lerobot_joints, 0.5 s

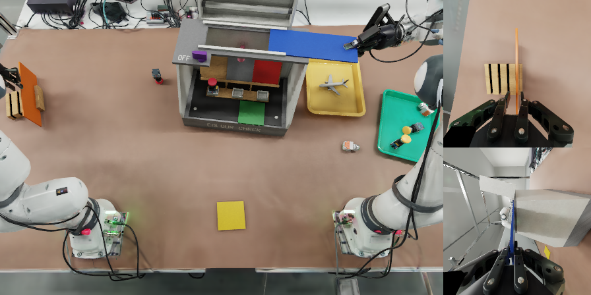R joints 11 30 -35 -101 78 53 -48, 524 -410 362, -31 95 -2, 1 -2 -100, 6. L joints 16 29 22 -101 -15 128 25, 530 914 143, 1 1 -100, 33 -94 0, 26. Camera -88 16 1042, 35 1 -94, 0 -100 -1
{"right_j1.pos": 11.4, "right_j2.pos": 29.9, "right_j3.pos": -34.5, "right_j4.pos": -101.0, "right_j5.pos": 77.6, "right_j6.pos": 53.0, "right_j7.pos": -47.7, "right_grip.pos": 7, "left_j1.pos": 16.3, "left_j2.pos": 28.7, "left_j3.pos": 21.5, "left_j4.pos": -100.5, "left_j5.pos": -15.3, "left_j6.pos": 128.3, "left_j7.pos": 25.0, "left_grip.pos": 31}

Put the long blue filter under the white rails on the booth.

{"right_j1.pos": 15.7, "right_j2.pos": 27.0, "right_j3.pos": -32.5, "right_j4.pos": -104.9, "right_j5.pos": 80.3, "right_j6.pos": 58.8, "right_j7.pos": -46.5, "right_grip.pos": 0, "left_j1.pos": 16.3, "left_j2.pos": 28.7, "left_j3.pos": 21.5, "left_j4.pos": -100.5, "left_j5.pos": -15.3, "left_j6.pos": 128.3, "left_j7.pos": 25.0, "left_grip.pos": 31}
